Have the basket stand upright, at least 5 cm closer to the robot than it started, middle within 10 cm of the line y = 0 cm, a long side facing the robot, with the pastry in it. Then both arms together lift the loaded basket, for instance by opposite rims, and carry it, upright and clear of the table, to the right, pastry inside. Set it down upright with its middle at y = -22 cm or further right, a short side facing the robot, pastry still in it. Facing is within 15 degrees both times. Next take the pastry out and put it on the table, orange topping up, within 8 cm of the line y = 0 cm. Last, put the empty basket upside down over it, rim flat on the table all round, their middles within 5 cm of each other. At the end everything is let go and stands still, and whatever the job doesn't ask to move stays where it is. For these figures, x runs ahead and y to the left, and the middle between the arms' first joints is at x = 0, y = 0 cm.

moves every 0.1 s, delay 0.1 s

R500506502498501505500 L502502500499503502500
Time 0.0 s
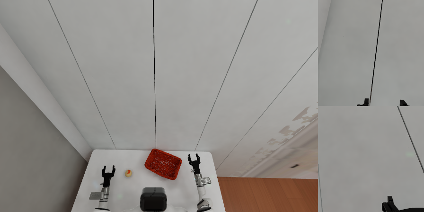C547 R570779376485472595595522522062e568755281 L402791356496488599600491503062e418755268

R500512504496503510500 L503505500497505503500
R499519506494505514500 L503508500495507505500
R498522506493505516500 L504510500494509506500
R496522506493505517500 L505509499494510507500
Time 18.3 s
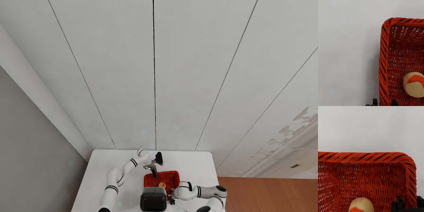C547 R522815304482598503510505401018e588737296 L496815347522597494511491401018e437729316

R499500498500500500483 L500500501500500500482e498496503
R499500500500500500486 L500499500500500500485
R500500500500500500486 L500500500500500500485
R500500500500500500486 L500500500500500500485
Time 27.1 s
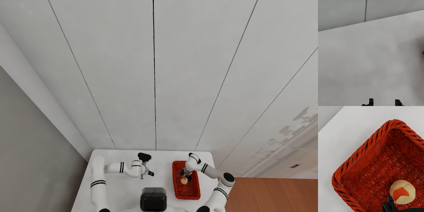C547 R553808339500600500572500430061e594716307 L482797343515598516594491467044e416702322

hold
hold
hold
R500507500499500497500
R500513499498500494500
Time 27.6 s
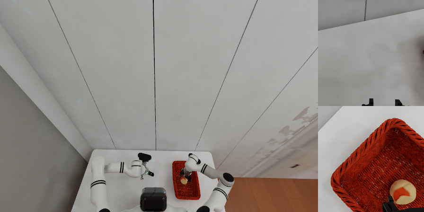C547 R554810339503600499571497430061e591718309 L482797343515598516594491467044e416703322

R498518499498500493500
R498519500498500493500
R499514499498500495500
R499511499
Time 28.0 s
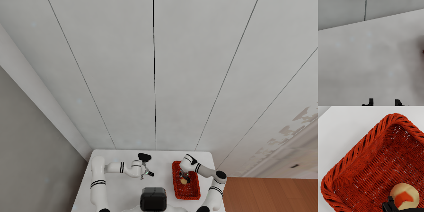C547 R553817339511599497570490430061e586721311 L482797343515598516594491467044e416703322

R501511500
R501511499
R501509499
R501508499
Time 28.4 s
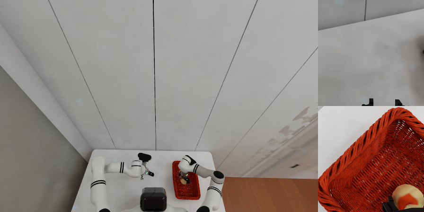C547 R554820339511599497570490430061e584723311 L482797343515598516594491467044e416703322

R501508499
R501508499
R501508499
R501505499
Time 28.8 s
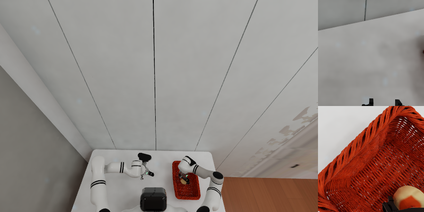C547 R554823339511599497570490430061e584724311 L482797343515598516594491467044e416703322

R501502499500499500460
R501501500500499500460
R501501500500500500460
R501500500500500500460
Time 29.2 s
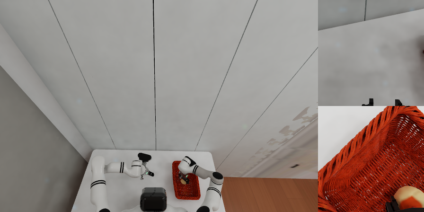C547 R554824339511599497571490430050e584724311 L482797343515598516594491467044e416703322

R501500500500500500460
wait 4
R500490500 L495499501501502500500
R500481500 L489498502501503500500
R499470502 L485498504500503500500
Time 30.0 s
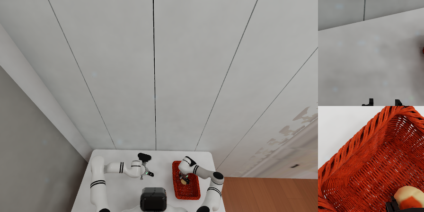C547 R554821338511599496571489430050e585722311 L480797343515597516593492464044e414702321

R499464503 L486498504500503500500
R500464503 L488497504500502499500
R494465502501499500490 L486496504500503499500
R487465501500497501490 L482496505500504500500
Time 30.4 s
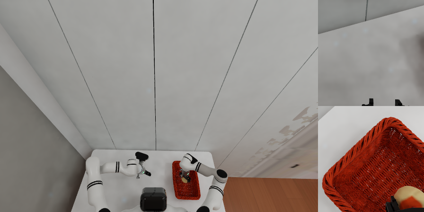C547 R554807338512599496571489431050e587716313 L475796344516598515591491459044e408700319

R482465501500496501490 L479496506500505500500
R489478502 L487497504e486502492
R480490500501495502490 L486497505500502500500e486503491
R469495497501492502490 L482498503500505500500
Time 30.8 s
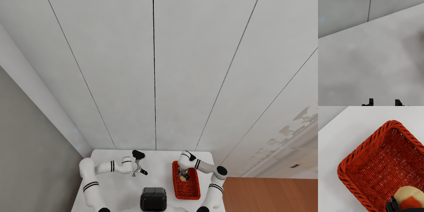C547 R548798338511599497575490434050e584712316 L470795345517598514588491452044e402699316

R459495495500489503490 L476497505500504500500
R473497496500492502490 L484497505
R474499495500493501490 L485497505500502500500
R468500495500492501490 L483496505500505499500
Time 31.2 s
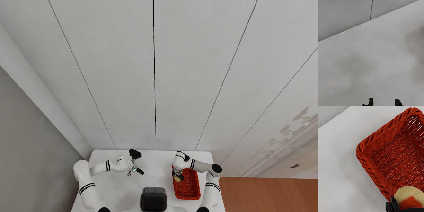C547 R537797336509600498582492443050e578712319 L463794346518598513584491447044e397698312

R460500494500489503490 L477496506500505500500
R474500496500493502490 L483497504
R473500496500493501490 L485497504500502500500
R468500496500491501490 L482496505500505499500
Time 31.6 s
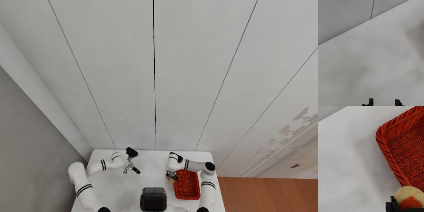C547 R525797334507600499588494452050e569713322 L456793348519598511580491441044e393696309

R460500493500489502490 L477496506500505500500e487502487
R473500495500493502490 L484497503e491503491
R473502495500492502490 L484499501500503500500
R468504496500491501490 L481497503500505500500
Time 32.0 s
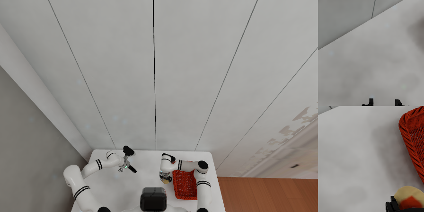C547 R513797333504600500593496463050e560714324 L450792349520597510575491435044e390696305

R460505493500490502490 L476496506500504500500
R473504494500493502490 L484497503
R477511495500493502490 L483497503500503500500
R475518496500493501490 L478496504500506500500
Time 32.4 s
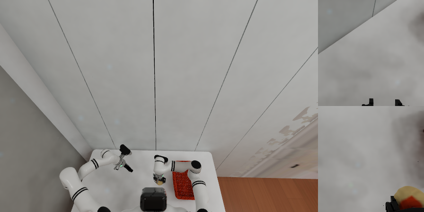C547 R501800331502600500596498474050e551716324 L442790351521597509571491430044e388696303

R472519494500493501490 L476496505500505500500
R478524495500494501490 L477497504499505500500
R483530496500495501490 L476496505499506500500
R488524496 L481496503500504500500
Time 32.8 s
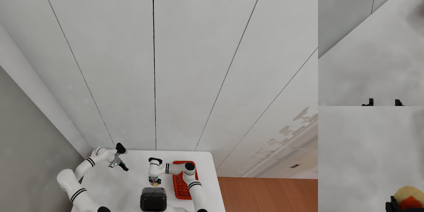C547 R493810330501600501598499482050e544720322 L433789353521597507564491423044e386696301

R492522496 L488497501500502500500
R496522498 L490498502e499505498
R498521497 L491498503500502500500e499506498
R497516498 L492501500
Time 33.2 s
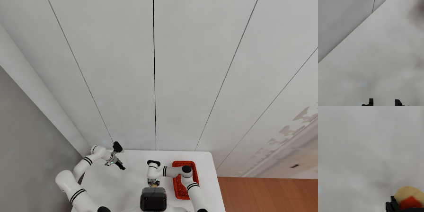C547 R491818329501600500598500482050e541724319 L429788354522597506561491421044e386697300

R497512498 L495501500
R498510498 L496499501500501500500
R499509498e498497501 L496499501
R499508499e498495502 L496499501500501500500
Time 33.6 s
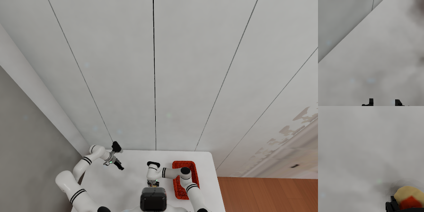C547 R491823329501600500598499483050e540726318 L426788354522598505560491420044e386697300

R498505501 L496499501
R499505501 L496499501500502500500
R499507499 L496499501
R499506498 L498499501
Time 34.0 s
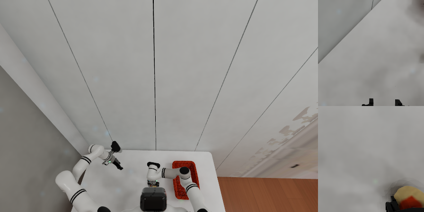C547 R491825329500600500598500482050e539725318 L425787354521598505558491419044e386697300

R499503499500499500514
R499501499500499501513
R499501499500500500511
Re499496502
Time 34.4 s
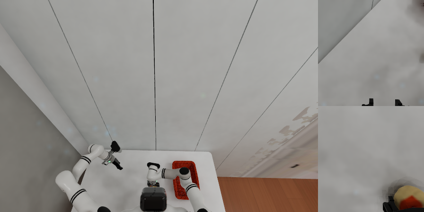C547 R491826329500600500599500483062e539725318 L425787354522598505558491419044e386697300

hold
hold
hold
hold
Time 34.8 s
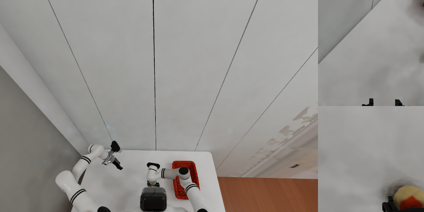C547 R490826329500600500599500483062e539725318 L425787355522598505558491419044e386697300

hold
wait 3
R500494500
R500489500
R500485501
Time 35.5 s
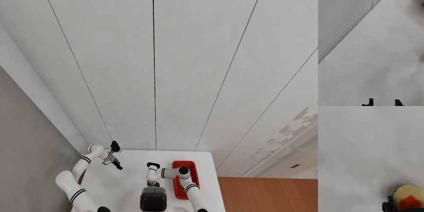C547 R491823329501600500599499483062e539723319 L425787355522598505558491419044e386697300

R499483501
R499476500500499498500
R499470500500498496500
R504461502500497492500
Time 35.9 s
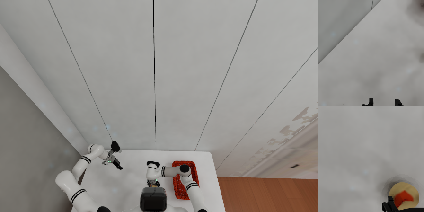C547 R491815329504600500599496484062e538718321 L425787355522598505558491419044e386697300

R511455504500496489500
R521468507500495487489e485474503
R530484508500496487489e490484501
R530494507501497489492
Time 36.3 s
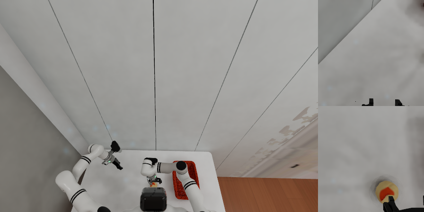C547 R500803331521598501597479490052e532710322 L425787355522598505558491419044e386697300

R530498507500497489500
R533502507500496488500
R534503506500496488500
R530503505500496489500
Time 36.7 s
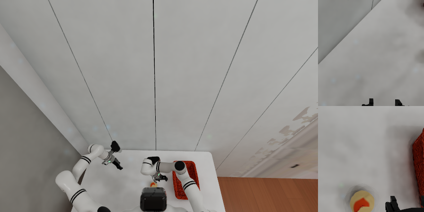C547 R512803334536593503593464494051e531710322 L425787355522598505558491419044e386697300

R526503505500497491500
R520503503499498493500
R517502502499498494500
R514502501500498495500
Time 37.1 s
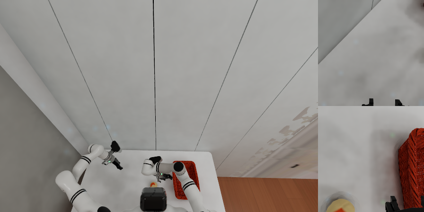C547 R521804336546589504589454497051e530711321 L425787355522598505558491419044e386697300

R508502500500499497500
R507501500500499497500
R507501500499499497500
R507501500499499497500
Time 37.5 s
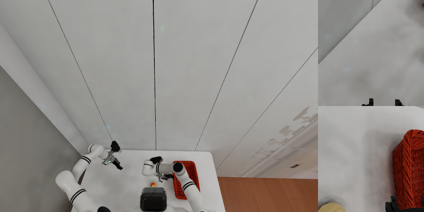C547 R525804337550586505587450498051e530712321 L425787355522598505558491419044e386697300

R507501500500499497500
R507501500500499497500
R507501501
R505501500
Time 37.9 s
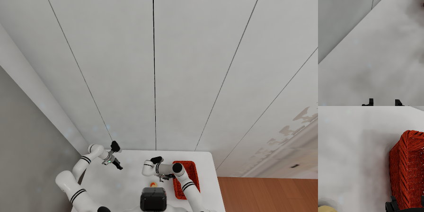C547 R527804337552585505585448499051e529712320 L425787355522598505558491419044e386697300

R502501500e498496500
Re497496500
hold
hold
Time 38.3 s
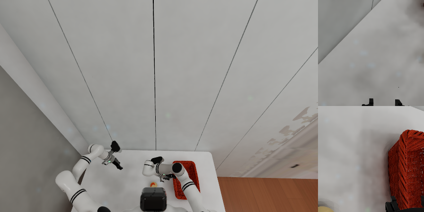C547 R528805337553585505585447499051e530712321 L425787355522598505558491419044e386697300

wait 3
R504505499
R507511500
R510514501
R508513501
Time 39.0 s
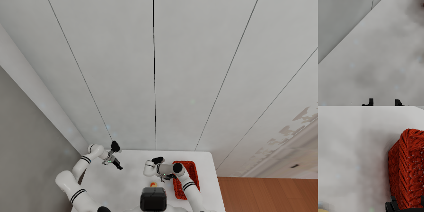C547 R530808338553585505585448498051e531713321 L425787355522598505558491419044e386697300

R507512499
R505510499500499499500
R503506499
R502505500499499500478
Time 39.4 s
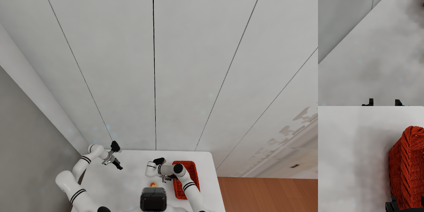C547 R532811338553585505585447499051e532715320 L425787355522598505558491419044e386697300

R504506500500499500478
R505507500500499500486
R504507500
R504505501
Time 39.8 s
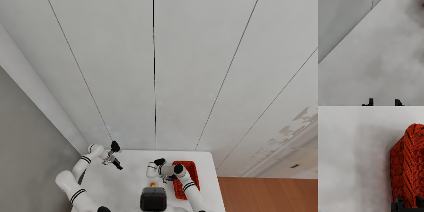C547 R533814338553585505585447499030e533716320 L425787355522598505558491419044e386697300

R502503501500500500471
R501502500500499500471
R500501500500499499483
R500501500500500499485
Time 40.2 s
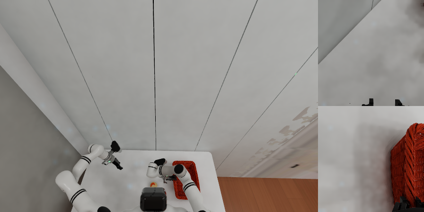C547 R534814338553585505585447499016e533717320 L425787355522598505558491419044e386697300

R500500499500500500485
R500500499500499500485
hold
hold
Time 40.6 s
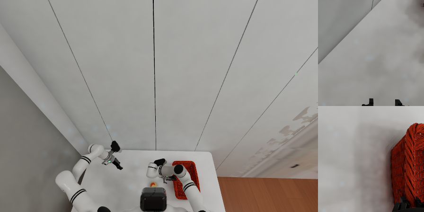C547 R534814338553585505585447499016e533717320 L425787355522598505558491419044e386697300

hold
hold
R500490500500500502490
R500481500500500504490
R500471502500501511490
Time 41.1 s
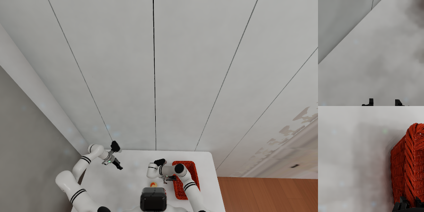C547 R533811337551586506586449501016e538713322 L425787355522598505558491419044e386697300

R499467502500501518490
R501468505501502520490
R502470506501502520490
R499473503501502520490
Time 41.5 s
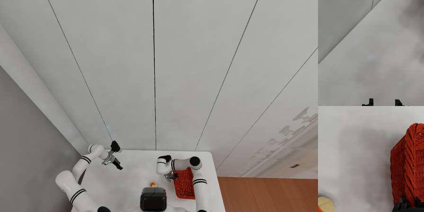C547 R532799337526596505596473502016e559703325 L425787355522598505558491419044e386697300

R498474502501502520490
R495475501500502521490
R493476501500502521490
R491477500501502520490
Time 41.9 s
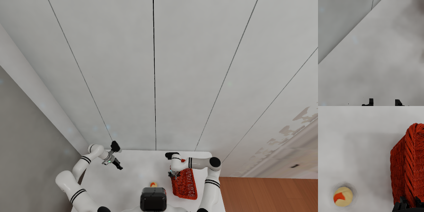C547 R529790337498600505600502501016e580697320 L425787355522598505558491419044e386697300

R488477498501502520490
R485477497500502521490
R484478497500503521490
R483479496500504520490
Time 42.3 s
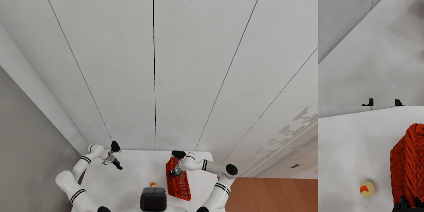C547 R523781335469595505595531501016e596697310 L425787355522598505558491419044e386697300

R482480496501505520490e526514470
R481480496501506520490e523517469
R481482495500506520490
R480482495501507520490
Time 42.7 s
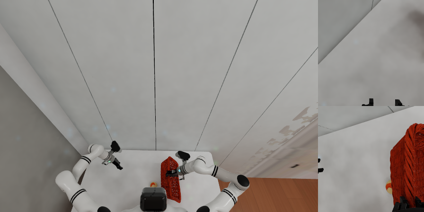C547 R514773332442581509581559495016e606703296 L425787355522598505558491419044e386697300

R480482496502508520490
R480483495502508519490
R480483496502509519490
R480483497503509519490
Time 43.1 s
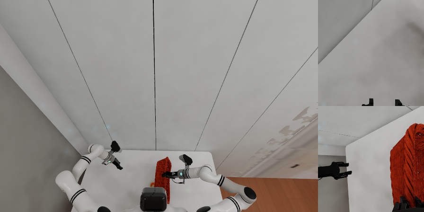C547 R505767330424563518562578489016e610712282 L425787355522598505558491419044e386697300

R481484498504509519490
R482489498505509520490
R483494498504509520490
R485500496502509520490
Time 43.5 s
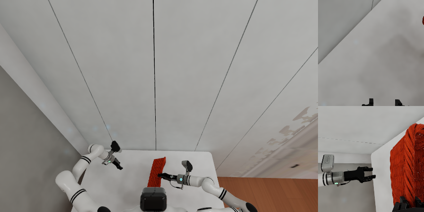C547 R499764329413540531539592492016e606727265 L425787355522598505558491419044e386697300

R486501497504508520490
R488505498503508521490
R489507499503508521490
R492515502504507521490
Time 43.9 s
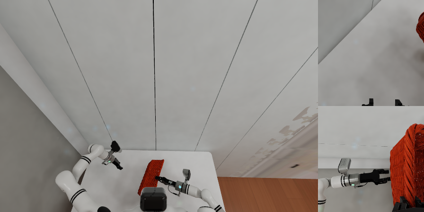C547 R495768327410518539518598497016e593742250 L425787355522598505558491419044e386697300

R494523502505505521490
R497513503502504514490e461520498
R497507503500502509490
R501512503502501505490
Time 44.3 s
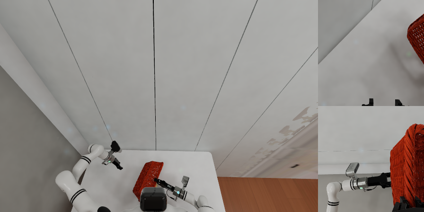C547 R493776327410499543499600500016e576752245 L425787355522598505558491419044e386697300

R501517503501502504490
R500509503502501504490
R500505503
R502503504
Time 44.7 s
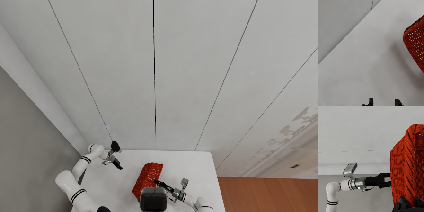C547 R493783327410496544496600502016e572754248 L425787355522598505558491419044e386697300

R502504503
R502504504e505500507
R501502504e506499507
R501504501
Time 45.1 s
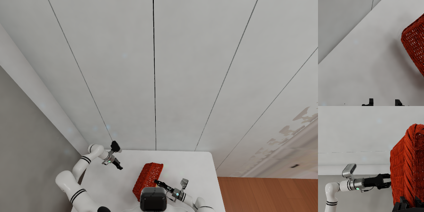C547 R493785327410495544495600502016e572755251 L425787355522598505558491419044e386697300

R501506501
R500502501
R501499502
R502499502
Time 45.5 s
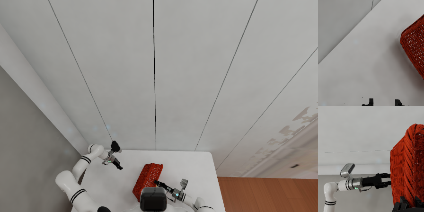C547 R493787327410495544495600502016e572755252 L425787355522598505558491419044e386697300

R502499502
R502499502
R502499502
R502499502
R501499502
hold
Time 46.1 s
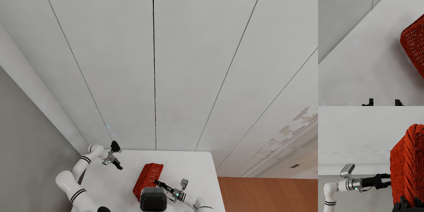C547 R493787327410495544495600502016e572755253 L425787355522598505558491419044e386697300

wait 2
R506505498500501500508
R513511495
R518518492499500498500
R519523490498499497500
R519526491498499496500
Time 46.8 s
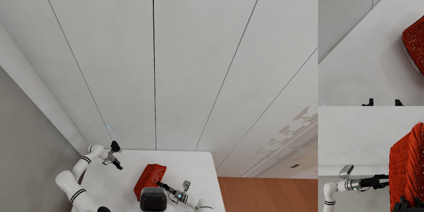C547 R499792325411496545496600502016e573755254 L425787355522598505558491419044e386697300

R518528491497499495500
R517530492497500494508
R516532492497500493500
R513532493496499492508
